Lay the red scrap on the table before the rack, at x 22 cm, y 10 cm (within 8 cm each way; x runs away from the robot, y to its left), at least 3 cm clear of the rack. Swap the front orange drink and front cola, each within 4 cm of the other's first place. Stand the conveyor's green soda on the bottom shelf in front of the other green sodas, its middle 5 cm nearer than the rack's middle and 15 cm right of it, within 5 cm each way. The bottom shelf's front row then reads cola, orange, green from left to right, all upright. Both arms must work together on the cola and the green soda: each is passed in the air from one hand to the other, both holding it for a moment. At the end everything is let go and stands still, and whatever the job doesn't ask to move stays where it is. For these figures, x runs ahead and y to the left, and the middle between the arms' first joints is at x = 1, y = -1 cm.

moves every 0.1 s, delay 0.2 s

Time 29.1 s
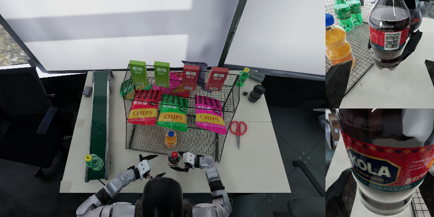C562 R503750310403522513514501599061e556734260 L494740305587527541543499410083e422721252

hold
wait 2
L514499507
L525498512
L529502511
L517508504498500502500
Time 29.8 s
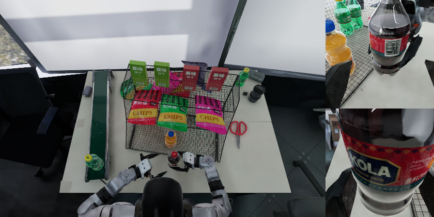C562 R503750310403522513514501599061e556734261 L497738307588524542543500410083e423722254

L514508504498500502500
L513506505
L514504506
L511505504
L509505504
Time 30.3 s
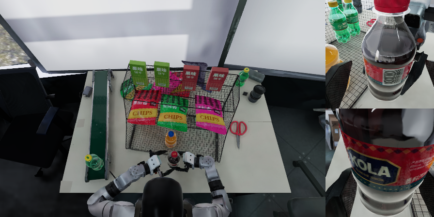C562 R503750310403522513514501599061e556734261 L506738310588524541542499409083e429727262

L508504503
L507504504
L507503504
L508503504
L505503502
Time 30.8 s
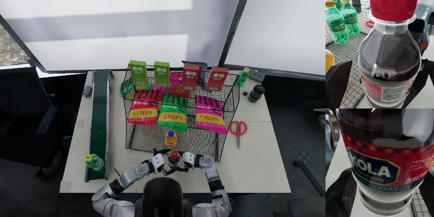C562 R503750310403522513514501599061e556734261 L510738312588525540542498409083e432729265

L503503501500500502460
L500502500501500502460
L500502500501500502460
L501501498500501501460
L501501498500501501460
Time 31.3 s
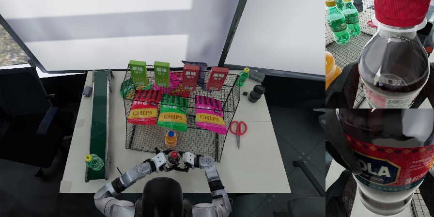C562 R503750310403522513513501599061e556734261 L512739313587526542543499410061e433730266

L501501498500501501460
L501501498
L501501498
L501501498
L501501498
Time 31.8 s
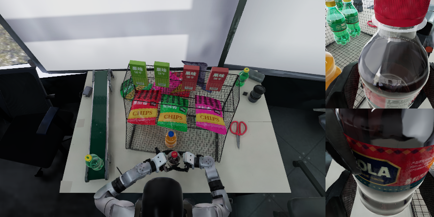C562 R503750310403522513513500599061e556734261 L512739313587526542543499410061e433730267

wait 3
R500500500500499500523
R500500500500499500523
R500500500500500500520
R501503499 L499492506503498497490
R501503498 L499491506503498497490
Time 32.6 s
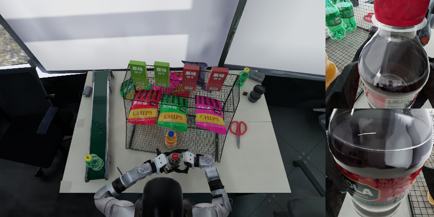C562 R502749310403521512513500599082e556734261 L512741311587530539541498409061e433730267

R501502498 L499493506503498498490
R501502498 L498497505
R516502497 L490501509501492500490
R530501496 L481504514500486500490
R532500498 L480505513500485500490
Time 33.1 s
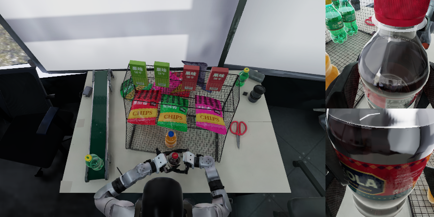C562 R503749310403521513513500599083e556734261 L512740312587527541543499410061e433730266

R534498498 L479502513502485500490
R537499497 L478502514502484499490
R534499498 L480502513502486500490
R520499500e511490502 L478503515502484500490
R508499500e510490502 L474504518502481500490
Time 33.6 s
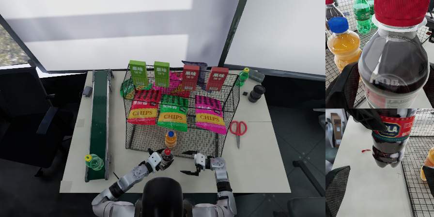C562 R517750308403522512513501599083e560732259 L502743318575528560563498422061e432731260

R502499500 L469507520501478500490
L467508521501477501490
L467508520501477501490
L467508520501477501490
L467508520501477501490
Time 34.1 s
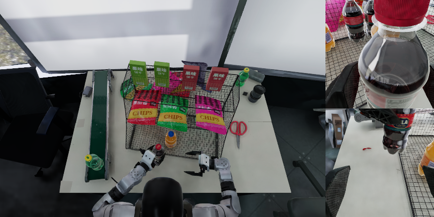C562 R520749308403521512512500599083e563729259 L490746326554527580583499444061e433733255

Re506494502 L466508520500477501490
Re506493502 L466509519500477501490
L466510518500477501490
L470510522501480501490
L473508527501483502490
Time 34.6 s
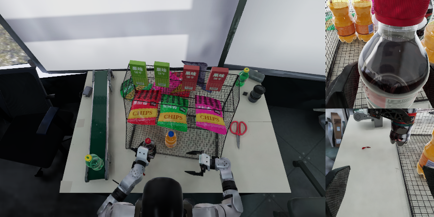C562 R521749308403522512513500599083e565727260 L476749335523527593597499476061e437736254

L481506531501490502490
L488506529500495502490
L493506525
Re504494502 L498505518
Re505494503 L499505514
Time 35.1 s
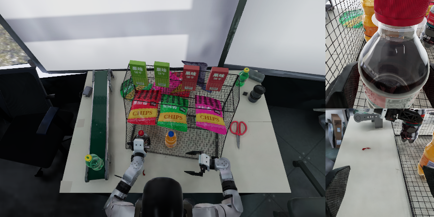C562 R520749308403521512513501599083e565727260 L466753347504527596600499496061e443738260

L501504513
L501502512
L501501511
L502500508
L503502506
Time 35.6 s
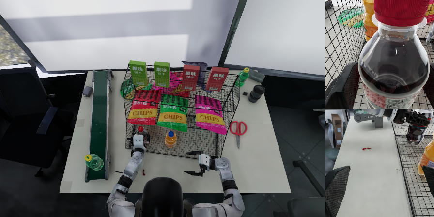C562 R520749308403521512513501599083e566726260 L465755353503528596600499497061e445737265

L503503503
L504504503
L504504502
L504504501
Re503496502 L504504499
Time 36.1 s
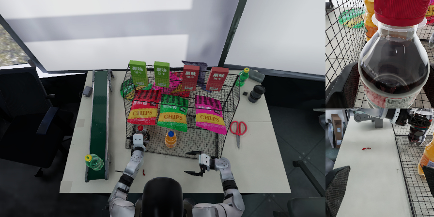C562 R520749308403521512513501599083e566726260 L465757355503527596600498497061e446737266

Re503496502 L504504499
L505504499
L505504499
L504504499
L503503499
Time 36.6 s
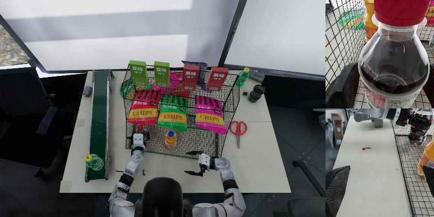C562 R520749308403522512513500599083e567725261 L465757355503526597600499497061e446737267

L502503499
L502503499
L501503499
L501503499
L501503499
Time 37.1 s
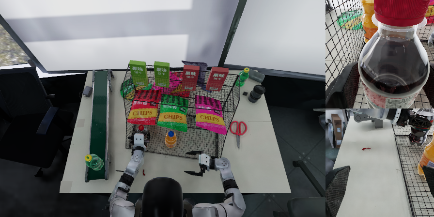C562 R520749308403521512513500599083e567725261 L465757355504526597600500496061e446737267

L500503499
L500502499
L500502499
L500502499
L500502499
L500502499
L500502499499499500524
L500502499499499500524
L500501499500499500521
L497492503503499499505
L498493503503499499500
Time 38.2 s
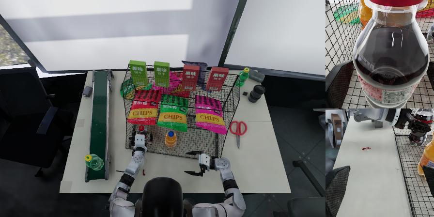C562 R520749308403521512513501599083e567725261 L466759354505530595600501495081e446737267

L498495502
L498495502
L497497486
L497497471
L498496468501499500500
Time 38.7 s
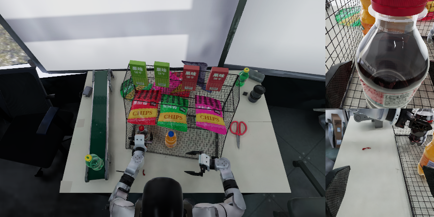C562 R520749308403521512513501599083e567725261 L466758354504528596600500496083e446737265

L499494468501499500500
L496494465501498500500
L494494466
L492491467501497500500
L488490466501495500500
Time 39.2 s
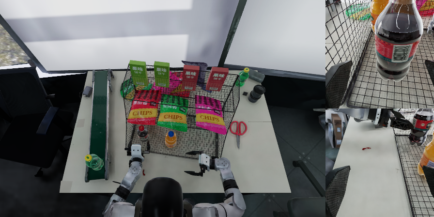C562 R520749308403521512513501599083e567725261 L462758340500528596600500500083e441738253

L485491465501494500500
L482488467502494501500
L480488467502493501500
L479488465502493501500
L479488465502492500500
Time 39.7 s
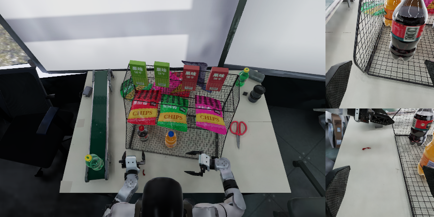C562 R520749308403521512513501599083e567725261 L455755325493528596600500508083e437734239

L478487466501492500500
L478487468501492500500
L474486470501492501500e503478469
L471487471501491501500e505477471
L472487474502491501500
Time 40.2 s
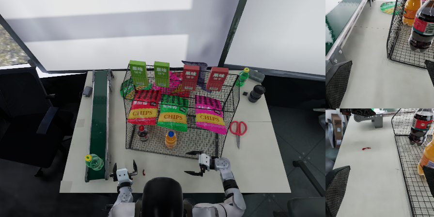C562 R520749308403521512513501599083e567725261 L445751310481528594598500520083e435726225

L470486477501490501500
L467487479501489500500
L467488481500489500500
L476492487500492500500
L480493490499493500500
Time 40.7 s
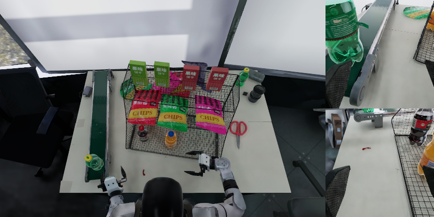C562 R520749308403521512513501599083e567725261 L431746300466526590594500535083e437717215

L481495490499494500500
L481496490498494500500
L484497491498494500500
L487498492498495500500
L489499491498496501500
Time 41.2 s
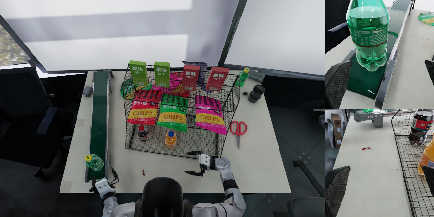C562 R520749308403521512513501599083e567725261 L422742297457525587590499544083e436714213

L489500492497497501500
L490500492498497501500e496490499
L490500493498497500500
L490500492498497500500
L492503492497497500500
